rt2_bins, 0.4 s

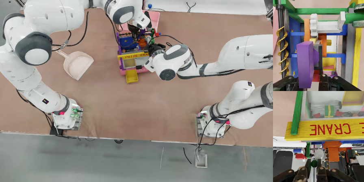R 373 -61 321, 85 16 -51, -19 98 -1, 14. L 418 51 288, 1 -1 -100, -97 -23 0, 16. Camera -207 10 1090, 32 1 -95, 5 -100 1

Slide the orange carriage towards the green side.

0 128 128 128 128 128 128 255 128 128 128 128 128 128 255
